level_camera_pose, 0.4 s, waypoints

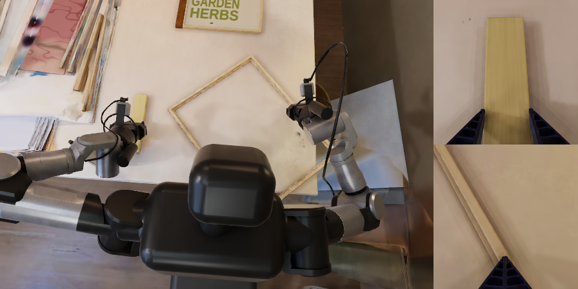R 316 1027 476, -8 75 65, 99 0 12, 0. L -290 1025 405, 5 73 68, 100 0 -7, 46. Camera 1052, 1 95 30, 100 -1 0
R579757369492575565599500512000 L427756351505573568600500493046

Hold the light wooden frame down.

R579758368492576564599500512000 L429753353505573568600500493000
